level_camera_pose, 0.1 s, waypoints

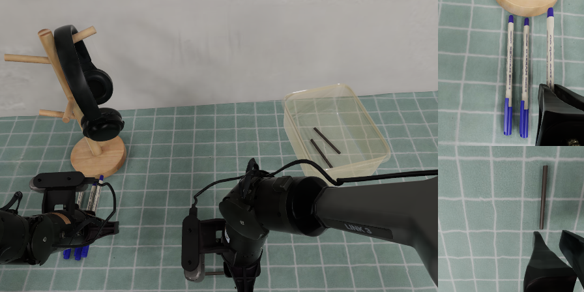R 9 596 200, -7 100 -1, -3 0 100, 24. L -255 606 278, 1 87 49, 100 -2 0, 8. Camera 641, -3 80 60, 100 4 0
R502649300493600499497500600024 L436651320501587549600498500008

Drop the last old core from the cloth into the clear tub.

R501653300493600499496501600024 L436653320501587549600498500000
